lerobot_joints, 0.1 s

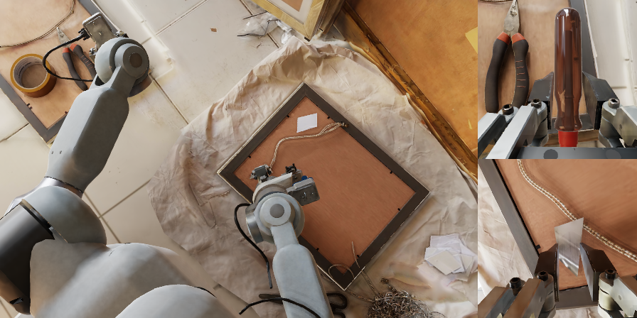R joints -51 83 -33 76 98 -3 48, 323 152 33, 26 36 -90, -37 -82 -44, 21. L joints 75 -73 -54 -89 -68 23 -62, 285 613 116, 12 56 -82, 98 -20 1, 26. Camera 137 47 1329, 13 13 -98, 69 -72 0
{"right_j1.pos": -50.8, "right_j2.pos": 83.4, "right_j3.pos": -33.4, "right_j4.pos": 75.7, "right_j5.pos": 97.6, "right_j6.pos": -2.7, "right_j7.pos": 48.1, "right_grip.pos": 20, "left_j1.pos": 75.3, "left_j2.pos": -73.2, "left_j3.pos": -54.2, "left_j4.pos": -89.0, "left_j5.pos": -67.9, "left_j6.pos": 23.3, "left_j7.pos": -61.8, "left_grip.pos": 25}

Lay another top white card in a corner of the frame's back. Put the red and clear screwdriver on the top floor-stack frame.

{"right_j1.pos": -50.9, "right_j2.pos": 83.4, "right_j3.pos": -33.4, "right_j4.pos": 75.5, "right_j5.pos": 97.7, "right_j6.pos": -2.8, "right_j7.pos": 48.0, "right_grip.pos": 7, "left_j1.pos": 70.2, "left_j2.pos": -67.0, "left_j3.pos": -54.7, "left_j4.pos": -75.2, "left_j5.pos": -69.0, "left_j6.pos": 22.3, "left_j7.pos": -55.6, "left_grip.pos": 0}
